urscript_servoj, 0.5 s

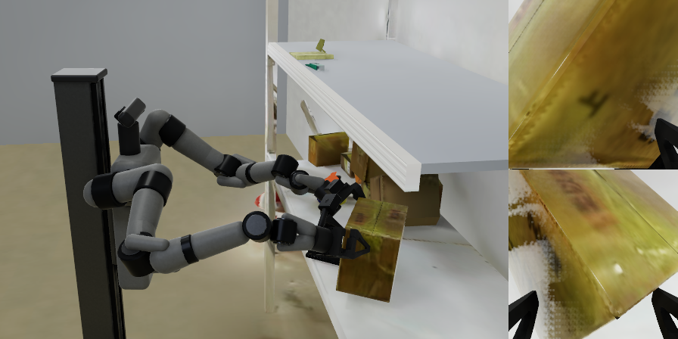R joints -16 67 14 -107 37 26 -47, 628 -364 152, 78 46 -43, 61 -72 33, 90. L joints -51 -7 -39 -84 -7 52 -23, 670 -180 137, 71 -51 -49, -70 -44 -56, 90. Torso joints 365. Base. Camera 424 -1641 814, -2 94 -34, 100 2 0
servoj([-0.2777, 1.1681, 0.2504, -1.8635, 0.6488, 0.4619, -0.8156]) # right
rq_move(1) # right
servoj([-0.8891, -0.1159, -0.6811, -1.4693, -0.1272, 0.9015, -0.3969]) # left
rq_move(1) # left
set_torso([0.365])
set_base([0.000, 0.000, 0.0000])

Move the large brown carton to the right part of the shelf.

servoj([-0.3587, 1.1480, 0.2110, -1.6510, 0.5751, 0.3465, -0.9286]) # right
rq_move(2) # right
servoj([-0.9486, -0.3453, -0.6362, -1.1384, -0.2106, 0.7654, -0.3955]) # left
rq_move(2) # left
set_base([0.000, 0.000, -0.0009])
